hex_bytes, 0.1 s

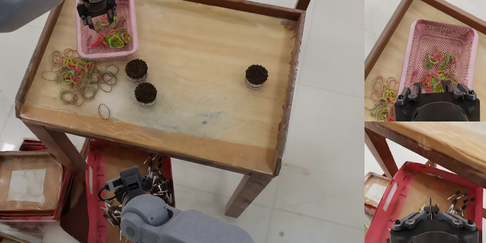R -142 1113 310, -21 82 53, 93 0 37, 2. L -213 930 671, -7 98 18, 93 0 36, 42. Camera 1193, 0 92 39, 100 0 0

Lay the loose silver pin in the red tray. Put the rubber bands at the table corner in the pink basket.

7C57F08468067FA80CFFF80380E8378008187FC9CC
